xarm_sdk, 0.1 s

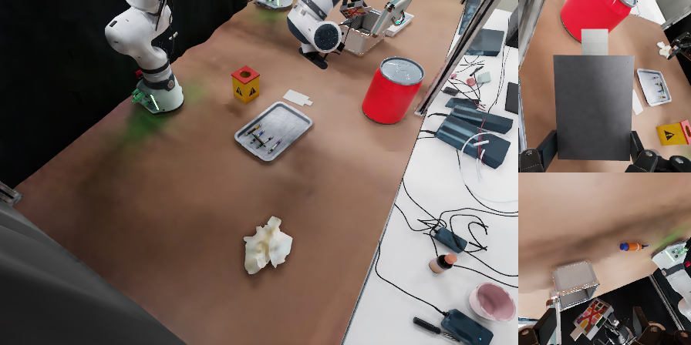R 524 -83 253, -25 83 -49, -93 -6 36, 83. L 497 243 220, 22 -77 -59, -41 -62 67, 76. Camera 841 -1129 868, -29 48 -83, 86 52 0
right.set_servo_cartesian([524.4, -82.6, 253.0, 143.7, 52.3, -116.4])
right.set_gripper_position(809)
left.set_servo_cartesian([496.5, 243.2, 220.3, 131.7, -26.9, -6.4])
left.set_gripper_position(737)

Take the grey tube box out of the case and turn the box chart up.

right.set_servo_cartesian([533.5, -67.4, 281.2, 109.9, 52.2, -147.7])
right.set_gripper_position(812)
left.set_servo_cartesian([487.1, 172.5, 230.6, 112.4, -35.9, 3.4])
left.set_gripper_position(350)
